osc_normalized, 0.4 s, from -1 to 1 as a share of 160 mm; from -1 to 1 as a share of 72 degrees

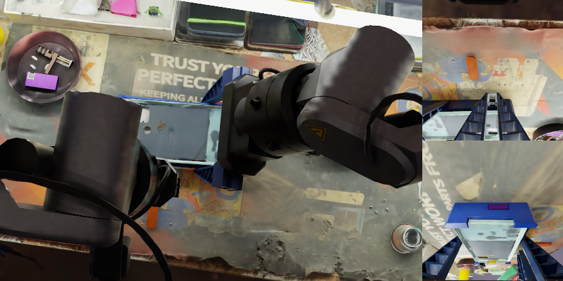R 362 20 17, -2 50 -87, -100 -4 0, 88. L 295 100 23, 9 0 -100, -5 100 0, 14. Camera 206 -12 789, 19 3 -98, 14 -99 0

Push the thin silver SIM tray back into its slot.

[0.002, 0.002, 0.002, 0.000, 0.000, 0.000, -0.49, 0.070, 0.002, 0.001, 0.000, 0.000, 0.000, 1.00]
